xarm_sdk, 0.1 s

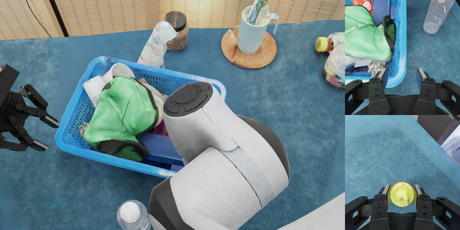R 331 -101 123, -26 -32 -91, -78 62 0, 34. L 477 285 164, -15 -56 -81, -97 24 1, 44. Camera 206 21 784, 46 0 -89, 1 -100 0
right.set_servo_cartesian([331.1, -100.6, 122.7, 179.7, -24.3, -128.3])
right.set_gripper_position(335)
left.set_servo_cartesian([477.4, 285.1, 163.5, 179.3, -35.6, -103.6])
left.set_gripper_position(441)

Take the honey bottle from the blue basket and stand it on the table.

right.set_servo_cartesian([333.0, -98.5, 111.2, 179.8, -24.2, -128.9])
right.set_gripper_position(4)
left.set_servo_cartesian([477.5, 285.1, 163.6, 179.3, -35.6, -103.6])
left.set_gripper_position(443)
